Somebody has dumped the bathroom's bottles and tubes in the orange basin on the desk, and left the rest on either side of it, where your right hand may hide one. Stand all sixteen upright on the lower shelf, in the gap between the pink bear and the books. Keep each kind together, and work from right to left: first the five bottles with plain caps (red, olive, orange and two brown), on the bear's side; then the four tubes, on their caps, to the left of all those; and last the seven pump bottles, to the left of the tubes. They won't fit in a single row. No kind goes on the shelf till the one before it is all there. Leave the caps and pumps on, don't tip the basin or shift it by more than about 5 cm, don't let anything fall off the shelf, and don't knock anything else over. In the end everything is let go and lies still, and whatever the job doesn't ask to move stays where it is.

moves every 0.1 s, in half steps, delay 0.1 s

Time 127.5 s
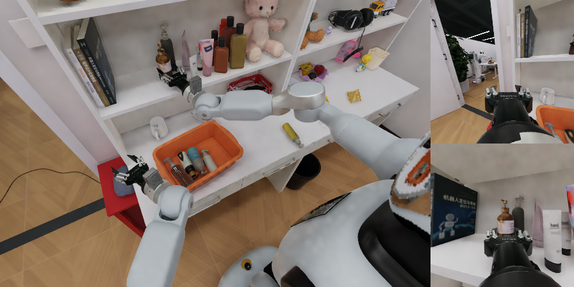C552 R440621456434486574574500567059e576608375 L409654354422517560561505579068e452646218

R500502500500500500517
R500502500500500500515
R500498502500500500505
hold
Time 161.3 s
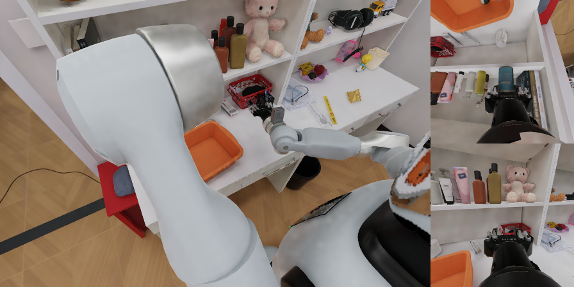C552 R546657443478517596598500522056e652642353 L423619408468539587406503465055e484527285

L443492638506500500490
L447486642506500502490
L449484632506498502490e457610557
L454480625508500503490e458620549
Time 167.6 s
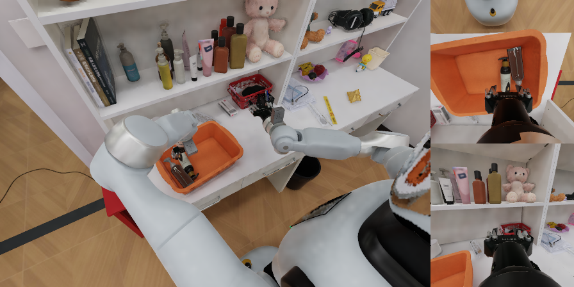C552 R546657443478517596598500522056e652642353 L463703385489597520413500450071e461572300

L486550521
L486546519e492560505
L489540515e488558499
L495538510
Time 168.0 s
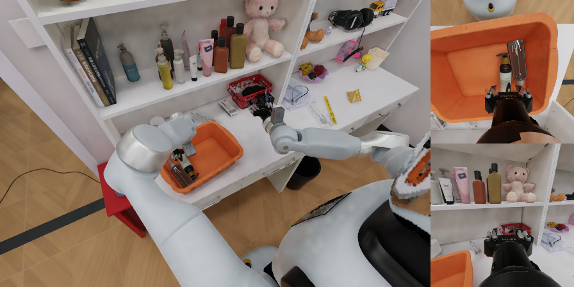C552 R546657443478517596598500522056e652642353 L461712389488597520413500451071e461581303

L493530509
L497528510
L497526508e498536500
L496524506e494536496
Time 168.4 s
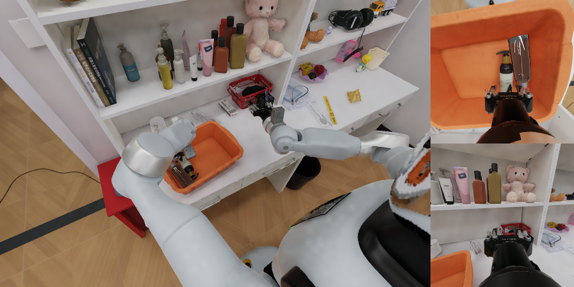C552 R546657443478517596598500522056e652642353 L460718390489597521413500451071e461588303

L498514504502498500460
L498504504502500500460
L498500500500500500460
L500500498500500500460
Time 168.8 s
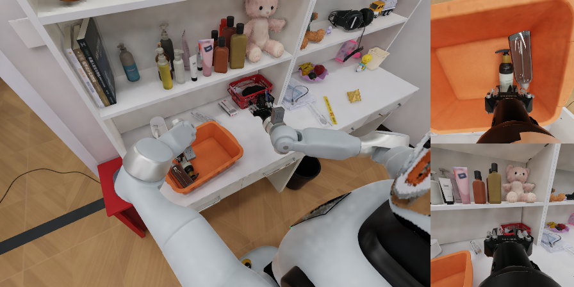C552 R546657443478517596598500522056e652642353 L459720391488597521413500451042e461592303

L500502500500500500460
L502502500500500500460
L500500500500500500460
L500484500
L500468500
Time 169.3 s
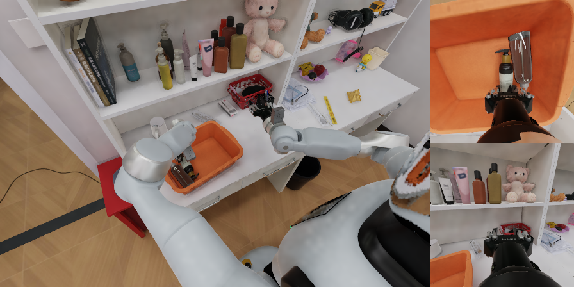C552 R546657443478517596598500522056e652642353 L460720391488597521413500451041e460591303

L500450502
L502442502
L504432502e480472478
L502426502e478472476
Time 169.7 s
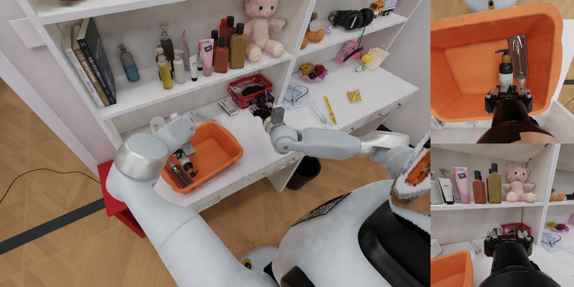C552 R546657443478517596598500522056e652642353 L459711390488597521413500450041e459586301

L502452504
L506482504
L506500498
L502500498
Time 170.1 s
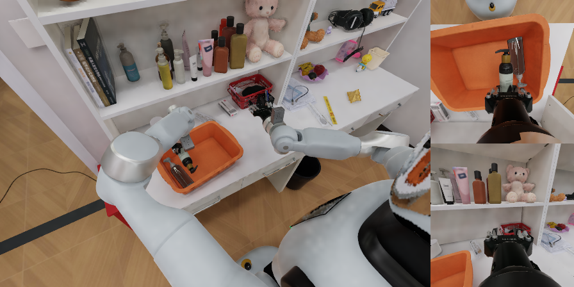C552 R546657443478517596598500522056e652642353 L459703391488597521413500450041e456583298

hold
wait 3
L502490498505486484490
L504480496512474469490
L496466502521462458490
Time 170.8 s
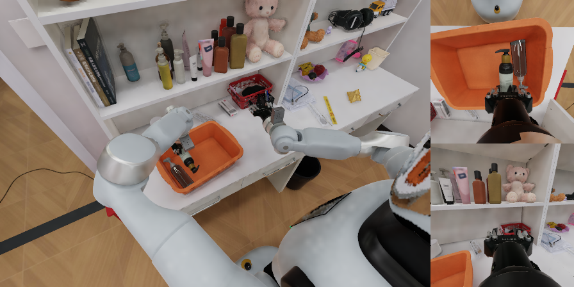C552 R546657443478517596598500522056e652642353 L461702390494597523417508445041e454583295

L500460504524454452490
L497454508524450448490
L497454510526450446490
L491446511526450448490e451540408
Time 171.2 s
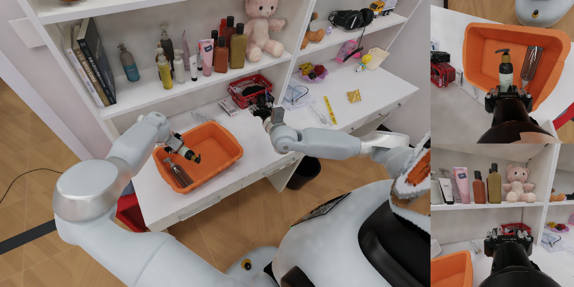C552 R546657443478517596598500522056e652642353 L460693393517589542449544426041e442585280

L489444511524450448490e459544410
L491434515526450446490
L485430515526450448490
L481426513524450448490
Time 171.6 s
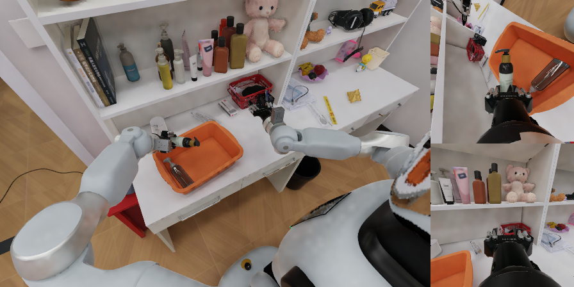C552 R546657443478517596598500522056e652642353 L457680396527570565500568427041e434593262

L481420513522450448490
L475412512522450446490
L475406512522450446490e495538437
L469402508520450447490e497538442
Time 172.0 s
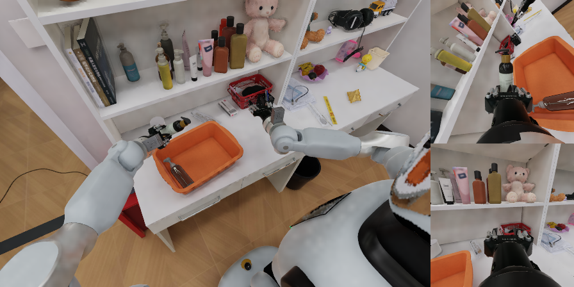C552 R546657443478517596598500522056e652642353 L451662400521548585552568448041e431598248

L471394508520452445490
L467386507521452443490
L465384505519452443490
L463382505515454443490
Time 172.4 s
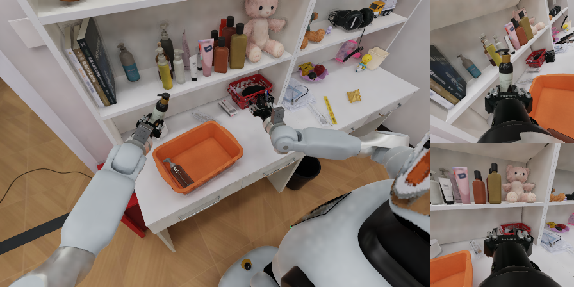C552 R546657443478517596598500522056e652642353 L441640402503531595589542484041e431603240

L463380509513456441490
L464404543512466451490e507528543
L470430578509476459490e512534581
L471476610504488476490
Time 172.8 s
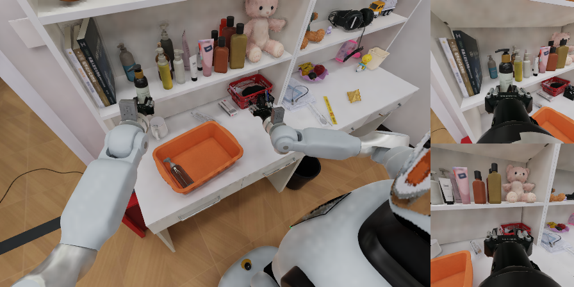C552 R546657443478517596598500522056e652642353 L433620406487525596599509511041e431605241

L460496627502494494490
L462512631
L458514625
L458508603
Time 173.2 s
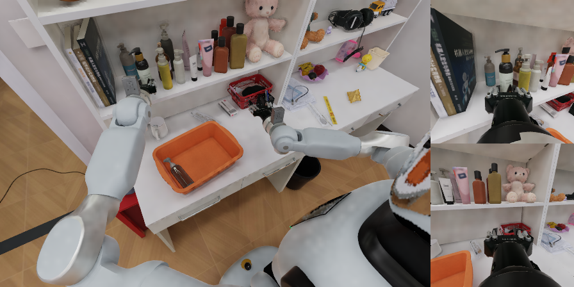C552 R546657443478517596598500522056e652642353 L430618434487525596599498514041e438608268

L461508585e549498590
L465510563e543500570
L474510550
L477514534
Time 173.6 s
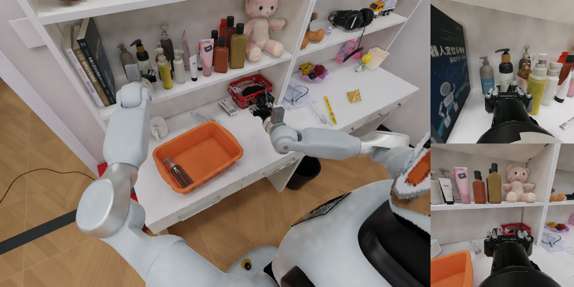C552 R546657443478517596598500522056e652642353 L426620450486525596599498515041e447607285

L484516527
L489518513
L492514505
L496510502
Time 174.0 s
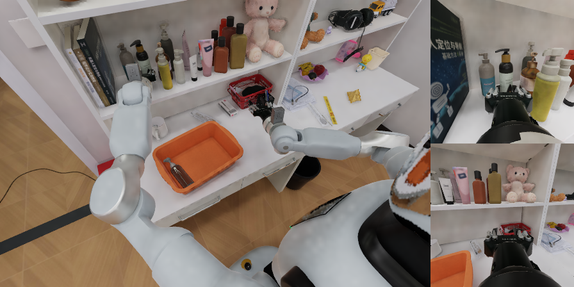C552 R546657443478517596598500522056e652642353 L424623454485525596599498516041e451606290

L502512502
L502506502
L500504500
L500504500
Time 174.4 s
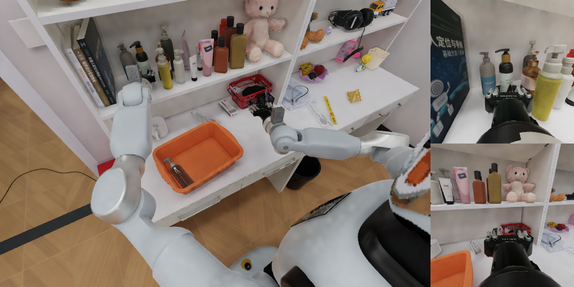C552 R546657443478517596598500522056e652642353 L424624455485525596599498516041e451607291

L500504500
L500504500
L500504500
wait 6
L502502500498500500517
L502502500498500500517
L500502500500500500515
L498498500502500500505
hold
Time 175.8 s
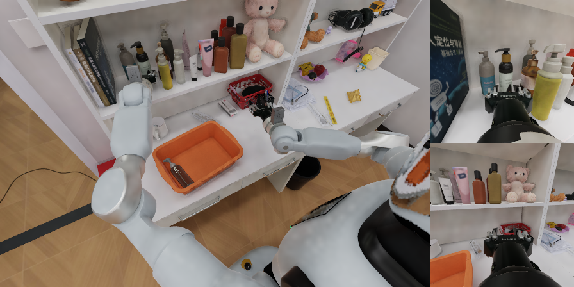C552 R546657443478517596598500522056e652642353 L424624455485525596599498516056e451607291

hold
hold
L502498478
L505496456
L518496429
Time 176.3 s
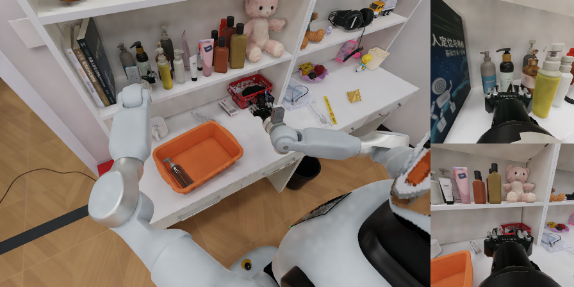C552 R546657443478517596598500522056e652642353 L423624452484525595598498517057e448608287

L533492416
L541490393
L546488379
L548486371e466526373
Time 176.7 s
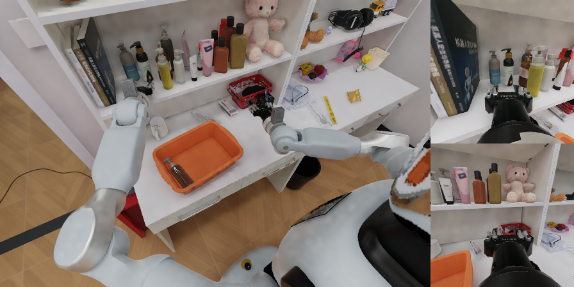C552 R546657443478517596598500522056e652642353 L424624432483525595598498519057e439611267

L550486372e476520376
L553518386491498491511
L556548400481492480511
L568582429474490474508
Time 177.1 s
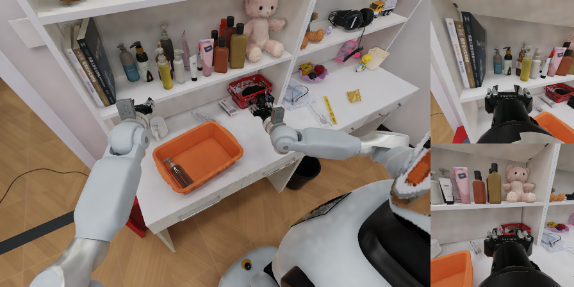C552 R546657443478517596598500522056e652642353 L430627407481531593598494521063e434615246

L558606446466484471500
L561616459462484473500
L559614463462484477500
L555616460459484481500
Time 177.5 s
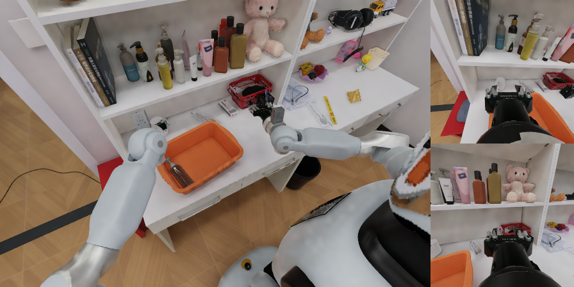C552 R546657443478517596598500522056e652642353 L440650395479557579592483536067e435618246

L555618458457484483500e510504555
L554618452455484488500e511496563
L548610450452484492500
L555608444448484496500
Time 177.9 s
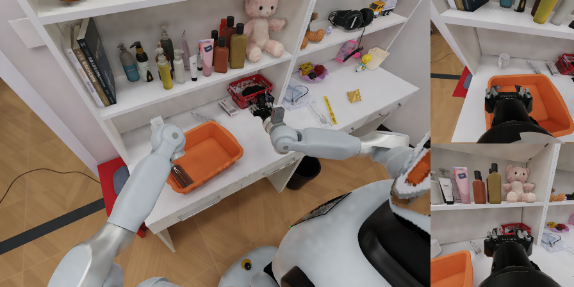C552 R546657443478517596598500522056e652642353 L450675385478581554584488552067e438620257

L551606440446482500500
L549596438445482508500e542490602
L541586435445480514500e537422619
L519544465469488510500
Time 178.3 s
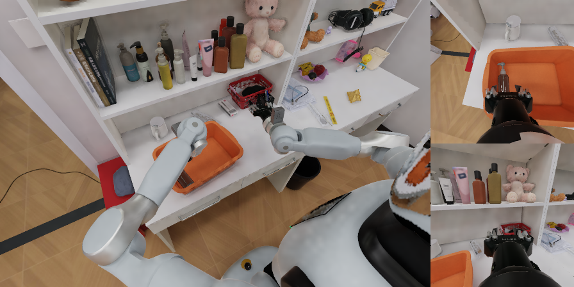C552 R546657443478517596598500522056e652642353 L462697372473595516577512563067e445621274

L487506493491496507500
L488500499
hold
hold
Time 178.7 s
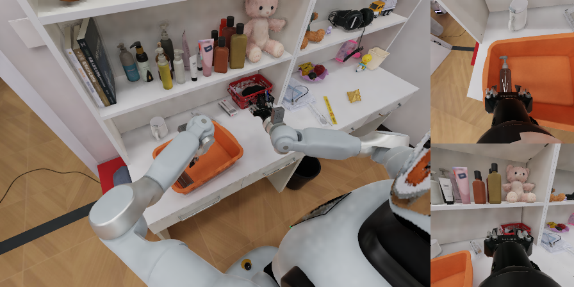C552 R546657443478517596598500522056e652642353 L462700369469595506574520564067e447613283

hold
hold
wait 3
L496522498
L492544497
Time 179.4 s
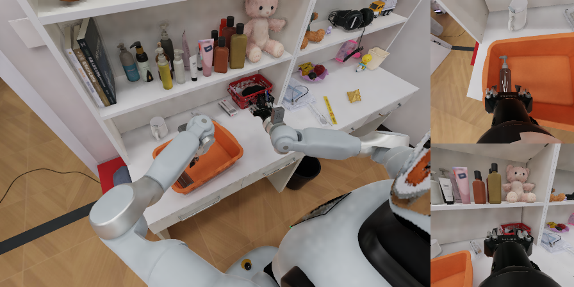C552 R546657443478517596598500522056e652642353 L462701370469595507574520564067e447613283

L486552495
L486546497e501482510
L486538501e501472514
L482532501
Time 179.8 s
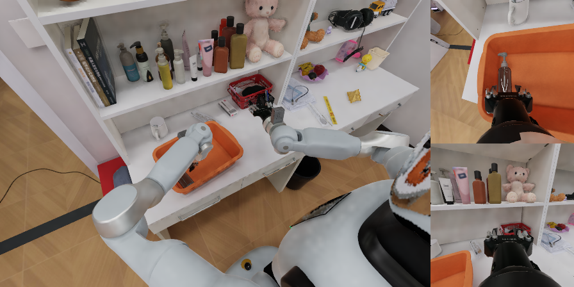C552 R546657443478517596598500522056e652642353 L461710369470595506575519564067e447614283

L486530501
L488528501
L490526501e503488510
L490524499e503484512
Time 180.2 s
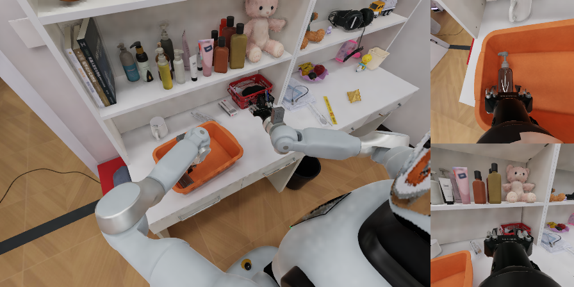C552 R546657443478517596598500522056e652642353 L459716370469595506574520564067e448613285

L492510499500500502460
L496502500500500502460
L500500502500500500460
L500500502500500500460
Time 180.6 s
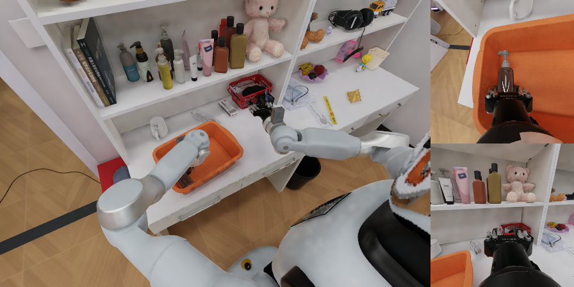C552 R546657443478517596598500522056e652642353 L458718369469595506574520564055e448611286

L500500502500500500460
L500500502500500500460
L500482500
L500466500
